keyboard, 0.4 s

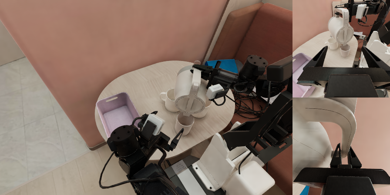R 186 386 469, -86 0 50, -1 -100 -1, 15. L 67 446 272, 62 13 77, 78 0 -62, 101. Camera 682, -1 76 65, 100 1 0

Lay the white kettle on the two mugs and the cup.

R> f15 s3 x15
